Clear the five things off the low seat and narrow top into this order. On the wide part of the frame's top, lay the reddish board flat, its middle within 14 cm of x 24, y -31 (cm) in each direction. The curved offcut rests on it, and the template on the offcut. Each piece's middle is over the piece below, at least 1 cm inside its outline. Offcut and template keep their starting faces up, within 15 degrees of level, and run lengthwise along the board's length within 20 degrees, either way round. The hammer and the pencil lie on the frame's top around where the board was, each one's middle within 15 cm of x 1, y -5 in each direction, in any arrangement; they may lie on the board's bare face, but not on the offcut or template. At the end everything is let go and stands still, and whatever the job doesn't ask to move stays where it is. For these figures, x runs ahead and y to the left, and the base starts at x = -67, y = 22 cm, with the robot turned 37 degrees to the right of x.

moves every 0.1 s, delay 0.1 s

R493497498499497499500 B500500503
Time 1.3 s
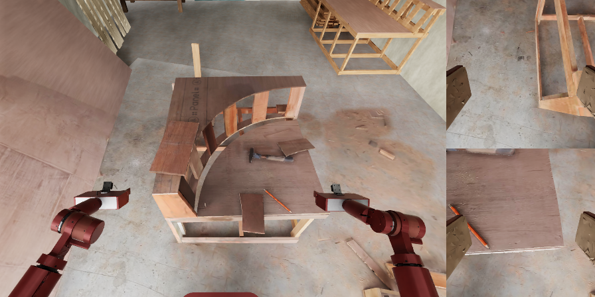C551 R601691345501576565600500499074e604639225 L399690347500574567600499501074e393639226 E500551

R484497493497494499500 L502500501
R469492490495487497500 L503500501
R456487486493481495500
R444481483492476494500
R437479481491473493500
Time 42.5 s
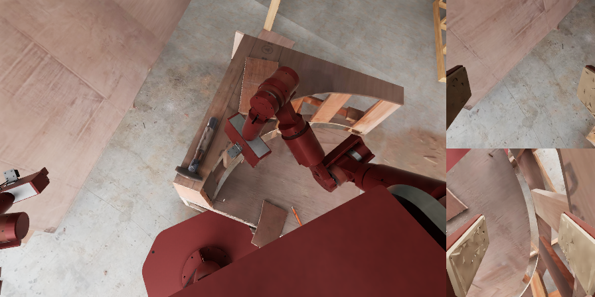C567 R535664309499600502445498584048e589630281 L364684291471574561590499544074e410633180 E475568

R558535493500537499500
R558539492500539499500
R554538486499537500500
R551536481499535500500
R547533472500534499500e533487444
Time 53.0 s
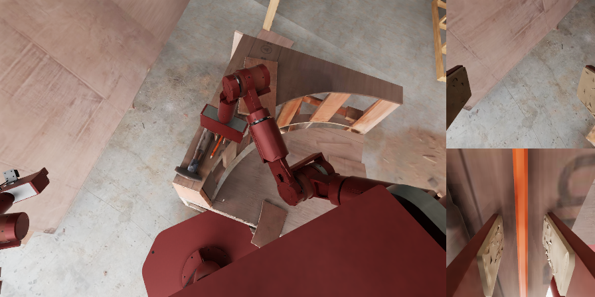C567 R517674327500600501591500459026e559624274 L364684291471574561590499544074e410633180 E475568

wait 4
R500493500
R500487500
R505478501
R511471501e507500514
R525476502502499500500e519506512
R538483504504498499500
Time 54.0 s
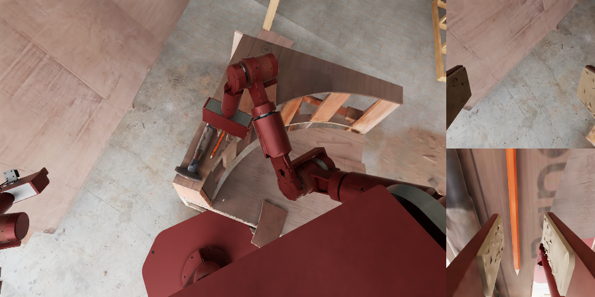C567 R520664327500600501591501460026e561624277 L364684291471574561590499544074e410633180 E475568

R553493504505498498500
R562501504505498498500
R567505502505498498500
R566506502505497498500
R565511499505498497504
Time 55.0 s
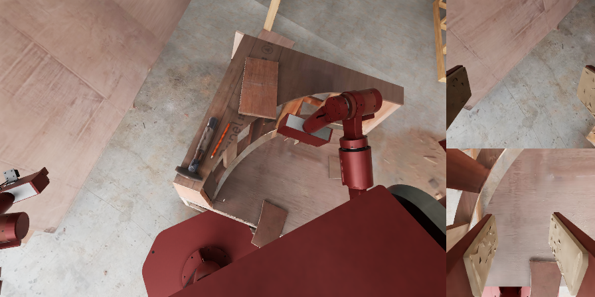C567 R583671328505598520595502468037e611631258 L364684291471574561590499544074e410633180 E475568

R560523491504498498507
R560523491504498498506
R563523490504498498507
R562523490504498498506
R562523490504498498508
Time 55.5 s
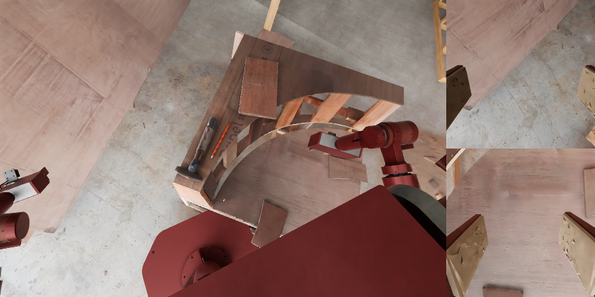C567 R615683325506596529596501473050e634621237 L364684291471574561590499544074e410633180 E475568

R562523490504498499506
R562523490504498499507
R562523491504498498506
R560522491504498498507
R557521492504498498505
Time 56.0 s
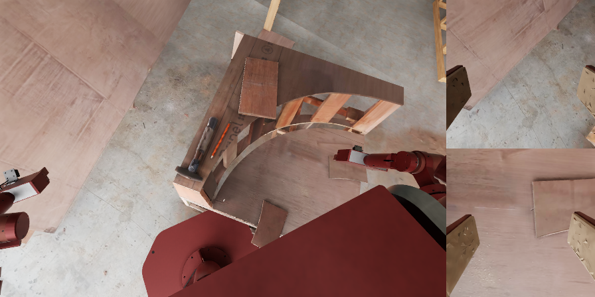C567 R648695321507593536598501479064e646608226 L364684291471574561590499544074e410633180 E475568

R553519493503499499506
R547516494503499499505
R534512496
R519508497501501500500
R509503499
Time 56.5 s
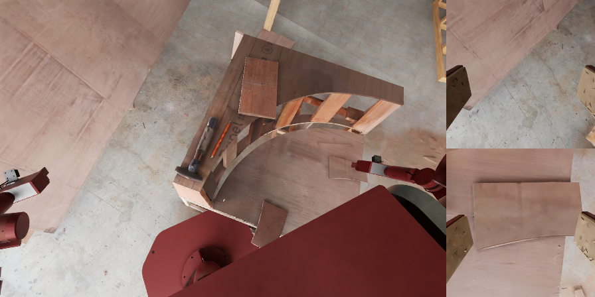C567 R672704317509591541598499481072e653602227 L364684291471574561590499544074e410633180 E475568

R502500500
hold
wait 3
R501504504
R503507509
R505514521
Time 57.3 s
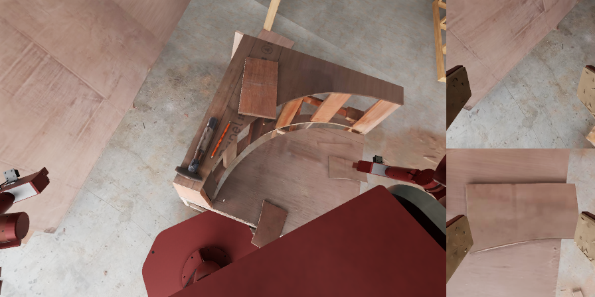C567 R673705318509591541598499481072e652604229 L364684291471574561590499544074e410633180 E475568

R507522530502500500500
R508526537
R509529541501502500500
R508529534
R504527528502501500500
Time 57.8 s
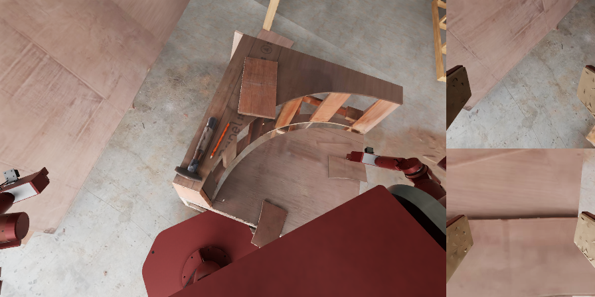C567 R678719335510590542598499480072e648614247 L364684291471574561590499544074e410633180 E475568

R502524517
R500520509
R500514504
R499508503
R499504501
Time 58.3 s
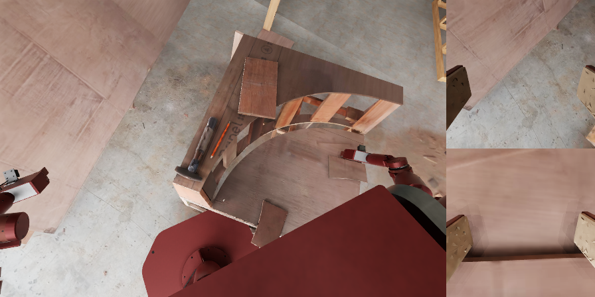C567 R679729341510590543598499479072e642619262 L364684291471574561590499544074e410633180 E475568

hold
hold
hold
R499500498
R499500496499500501500
R498500491497503501500
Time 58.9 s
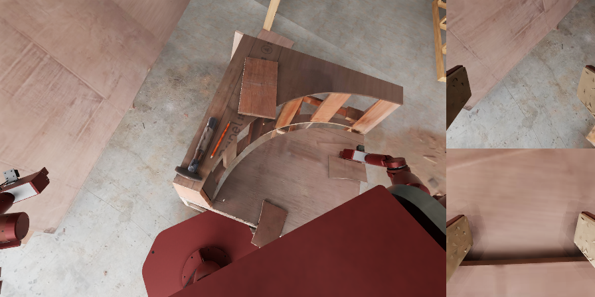C567 R679730341510590544598500479072e641619262 L364684291471574561590499544074e410633180 E475568

R499500483496505501500
R499501474495509501500
R499501469494515502500
R497502465493517502500
R496502464493518502500
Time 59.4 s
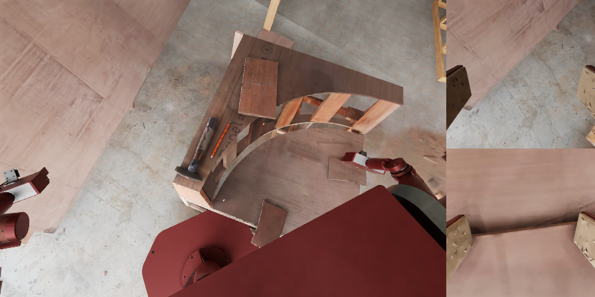C567 R678729330514593534592501460072e643618254 L364684291471574561590499544074e410633180 E475568

R493502464493518503500
R490501465494519504500
R487501466495518504500
R485501467495517504500
R481502470496513503500
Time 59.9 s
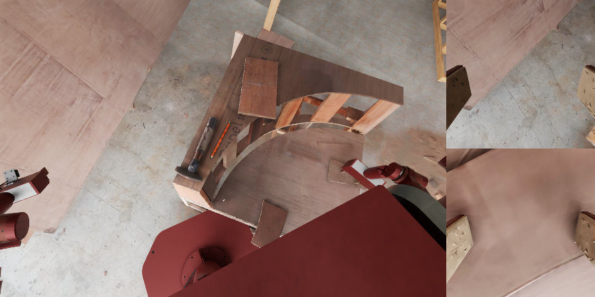C567 R673730313517597519572501430072e642617244 L364684291471574561590499544074e410633180 E475568

R478501475497509503500
R474502476497500503500
R472501478498493502500
R471501480499487501500
R472501482499484500500
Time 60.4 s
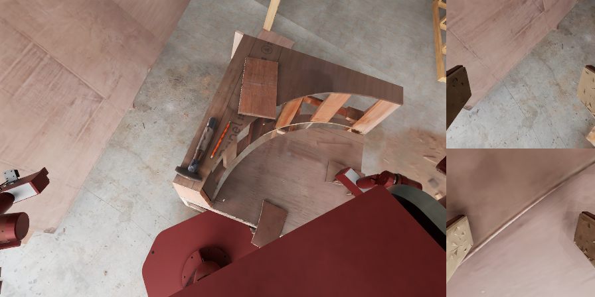C567 R661730301513598514570501428072e639617233 L364684291471574561590499544074e410633180 E475568

R471501480499482500500
R472500480500480500500
R475501477500481500500
R476501476500481500500
R477501474500480500500
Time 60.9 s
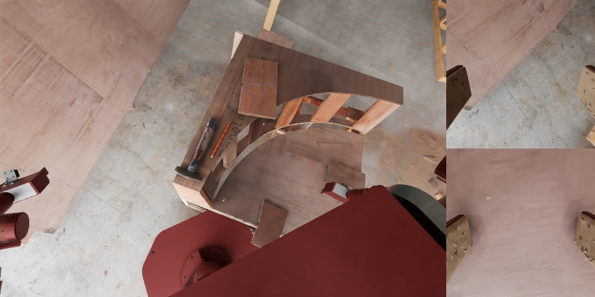C567 R646731290508598517590500457072e639612223 L364684291471574561590499544074e410633180 E475568

R479500472500480500500
R482500470499480500500
R485500470499481500500
R487500469500481500500
R489500468500480500500
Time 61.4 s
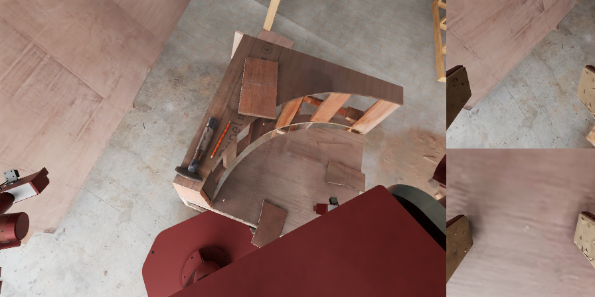C567 R635732274501598518600500494072e643605216 L364684291471574561590499544074e410633180 E475568

R492500470500482500500
R494500473500485500500
R497500481500490500500
R499500489500493500500
R499500495500497500500
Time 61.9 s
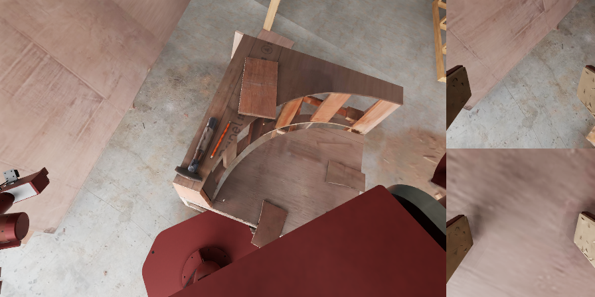C567 R631732261496598518598500521072e649599213 L364684291471574561590499544074e410633180 E475568

hold
hold
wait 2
R502495502
R503491504
R511484515500502500500
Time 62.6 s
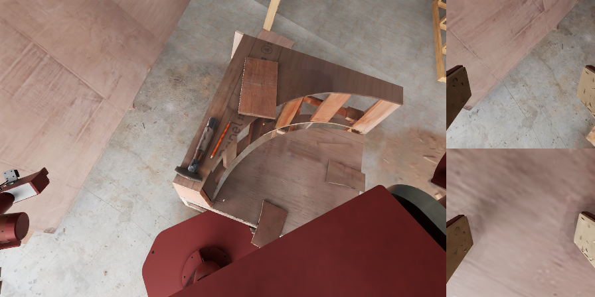C567 R631730261496598518597500523072e650597214 L364684291471574561590499544074e410633180 E475568

R517479524501504500500
R526483536503508499500
R531489544504511499500
R537493552504513499500
R539497556505515499500
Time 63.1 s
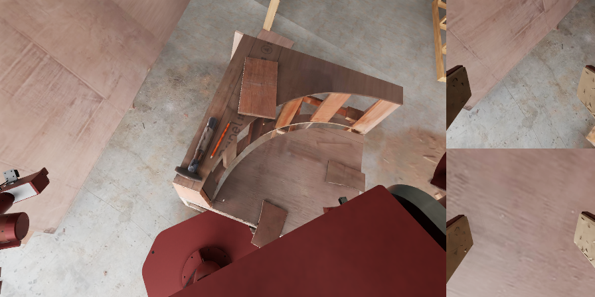C567 R644722278499598522600499509072e655595219 L364684291471574561590499544074e410633180 E475568

R538498557506516499500
R537498556505515500500
R537497556505515500500
R537497556505515499500
R534500553505514499500
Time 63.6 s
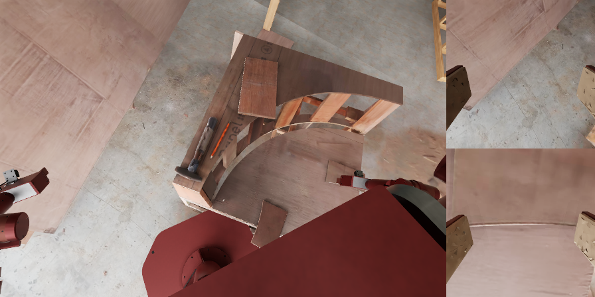C567 R664721307508595530598498480072e656602234 L364684291471574561590499544074e410633180 E475568

R533502554505513500500
R524509543503509500500
R516514533502505500500
R507516519
R502517510
